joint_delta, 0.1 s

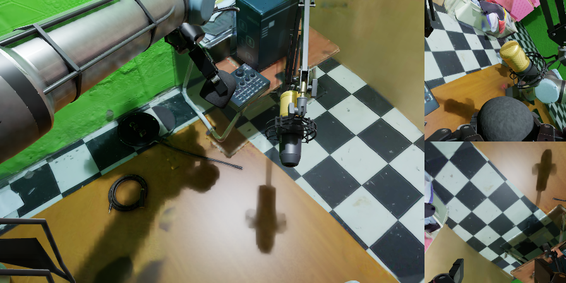R joints 44 -127 110 -94 -71 -41, 368 -365 563, 46 -1 -89, 2 100 0, 88. L joints 74 -63 79 -76 -141 -111, 526 68 385, -53 -65 -54, -69 -3 72, 64. Camera 134 28 842, 48 9 -87, 13 -99 -3

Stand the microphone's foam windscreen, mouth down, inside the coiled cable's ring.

L520539533495585705460
